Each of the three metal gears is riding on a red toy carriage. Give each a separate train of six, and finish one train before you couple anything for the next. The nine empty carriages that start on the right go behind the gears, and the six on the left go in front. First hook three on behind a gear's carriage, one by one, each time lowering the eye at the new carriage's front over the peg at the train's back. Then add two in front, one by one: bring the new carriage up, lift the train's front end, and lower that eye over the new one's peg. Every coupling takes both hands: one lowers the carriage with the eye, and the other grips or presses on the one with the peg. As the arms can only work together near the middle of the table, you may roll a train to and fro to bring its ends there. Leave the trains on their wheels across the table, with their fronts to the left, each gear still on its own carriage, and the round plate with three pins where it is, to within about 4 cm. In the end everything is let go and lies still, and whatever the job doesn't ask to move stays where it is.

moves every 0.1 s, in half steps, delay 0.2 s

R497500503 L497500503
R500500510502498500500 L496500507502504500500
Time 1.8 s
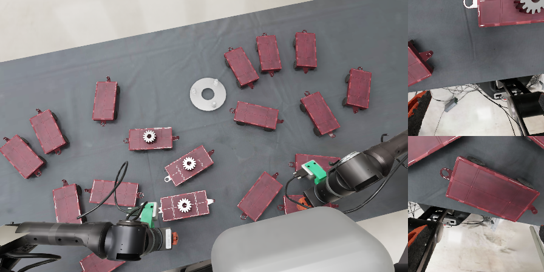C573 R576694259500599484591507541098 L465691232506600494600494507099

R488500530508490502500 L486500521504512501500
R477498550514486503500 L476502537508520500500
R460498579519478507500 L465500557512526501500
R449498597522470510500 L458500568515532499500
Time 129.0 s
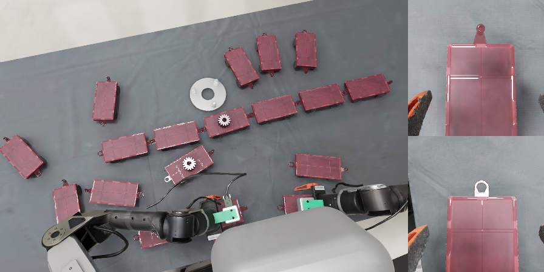C573 R572715256449586498496500600098 L512716248549586511523499403098

R504502499
R504502499
hold
hold
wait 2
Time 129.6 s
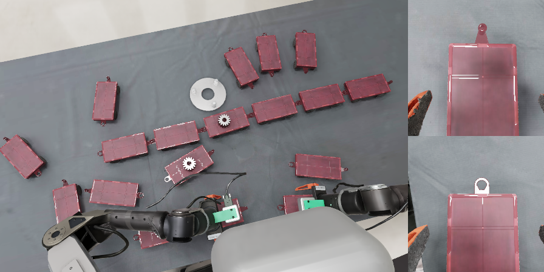C573 R572716256450586498497500600098 L512717249549586511524499403098

L498506501
L498514501
R500510500 L496526499500496500500
R498518500 L495534497
R496528499 L493540494
R493534496 L494540499
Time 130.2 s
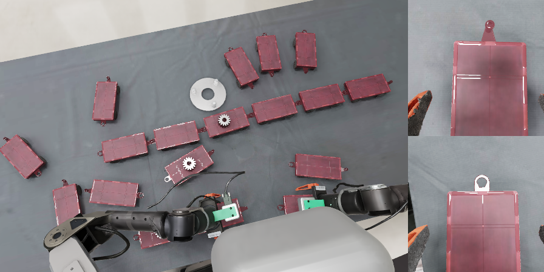C573 R573716256450587498497500600098 L512719250548587513525500403098

R493536494 L497532495498498500494
R491536494 L497522495498498500494
R493528494500500502494 L499512498500500500484
R493520494500500502494 L499506498500500500487
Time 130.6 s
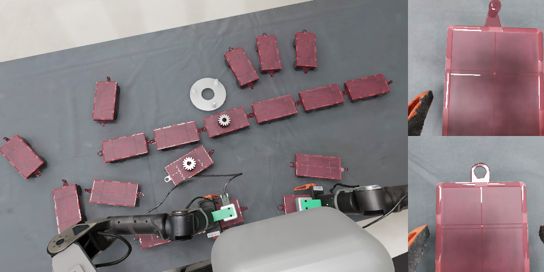C573 R574723256451587499498500600098 L511726250548587513526500404094

R493510494500500502484 L499502496500500500474
R493504496500498502487 L499502496500500500480
R492500498500498502475 L499502498500500500487
R492498500500500502480 L499502498498500500487
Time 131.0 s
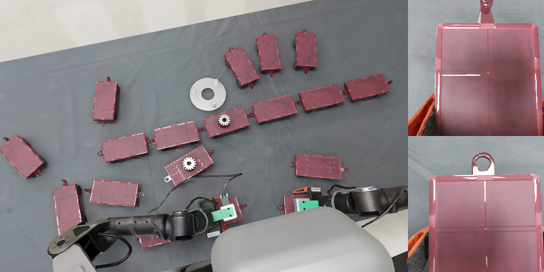C573 R574727256451587499498500600087 L511727250548587513527500404075

R492498500500500502488 L499502496498500500487
R492498498500500502488 L499502498
R494498499500500502488
R496498499
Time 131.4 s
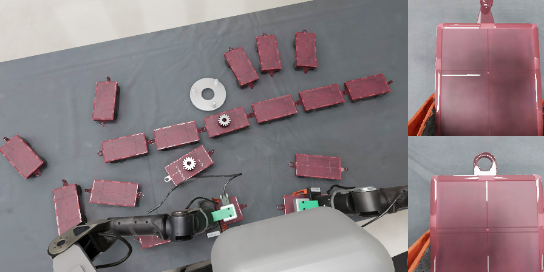C573 R573727256451587499498500600075 L511727250548587513527500404075

hold
hold
hold
hold
